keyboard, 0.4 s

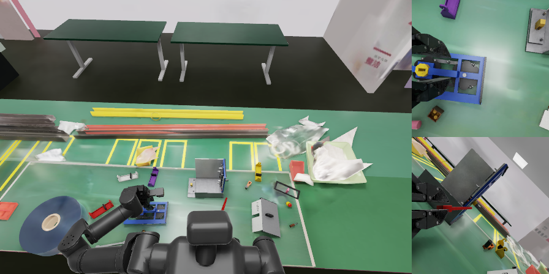R 107 1231 402, 8 10 99, 72 69 -12, 14. L -330 1196 451, 10 99 9, 14 7 -99, 42. Camera 1324, 1 77 64, 100 -1 0

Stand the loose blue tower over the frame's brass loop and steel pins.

R> a44 f11 w7 k6 q9 j12 x14 L> a8 f2 s8 k4 e6 j5 x1
